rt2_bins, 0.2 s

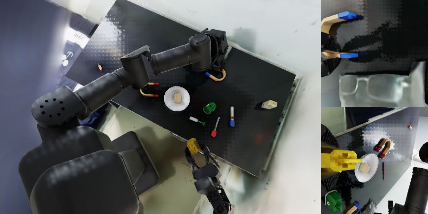R 340 -56 121, 15 87 -48, 94 2 34, 40. L 685 196 20, 32 -35 -88, 89 44 14, 7. Camera 228 19 808, 11 19 -98, 87 -49 0

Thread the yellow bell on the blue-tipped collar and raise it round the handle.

0 128 128 128 128 128 128 255 128 127 129 128 128 128 255
